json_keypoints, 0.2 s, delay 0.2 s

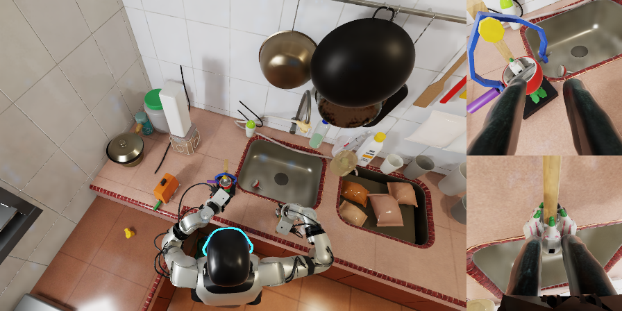R 269 -244 84, 34 9 -94, 35 91 21, 17. L 328 11 156, 78 -48 -41, -60 -76 -25, 32. Camera -105 -2 1131, 54 -2 -84, -1 -100 2
{"right": {"points": [227.5, -254.8, 195.9, 262.2, -260.8, 79.7, 274.8, -227.4, 87.5]}, "left": {"points": [234.5, 67.8, 205.8, 311.8, -9.2, 149.4, 343.3, 30.4, 162.6]}}

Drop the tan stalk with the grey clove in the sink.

{"right": {"points": [233.9, -239.6, 199.3, 257.9, -221.2, 82.7, 268.2, -203.9, 89.5]}, "left": {"points": [229.5, 77.4, 214.2, 287.3, -8.1, 147.6, 327.2, 18.8, 168.5]}}
